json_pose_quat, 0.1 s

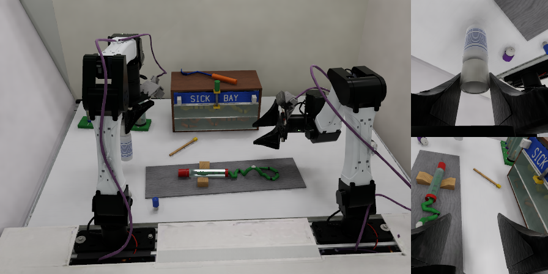R 337 -102 109, 9 100 -4, 97 -8 23, 71. L 307 303 161, -2 2 -100, -69 -73 0, 39. Camera -765 120 822, 83 -5 -55, -5 -100 0
{"right": {"position": [0.337, -0.102, 0.109], "rotation": [0.405, -0.473, -0.544, -0.563], "gripper": 0.071}, "left": {"position": [0.307, 0.303, 0.161], "rotation": [0.007, -0.929, 0.370, 0.011], "gripper": 0.039}}

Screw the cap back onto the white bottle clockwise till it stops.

{"right": {"gripper": 0.072}, "left": {"position": [0.307, 0.302, 0.156], "rotation": [0.004, -0.929, 0.370, 0.018], "gripper": 0.000}}
